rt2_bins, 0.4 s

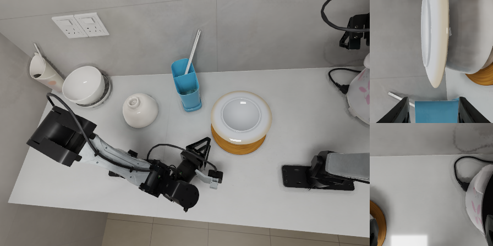R 277 -346 316, 49 2 -87, 2 -100 -1, 98. L 68 35 123, 83 -54 -17, -18 4 -98, 43. Camera -114 -9 727, 39 18 -90, 8 -98 -16

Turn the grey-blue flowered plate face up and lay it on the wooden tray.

0 128 128 128 128 128 128 0 122 119 121 137 120 118 145
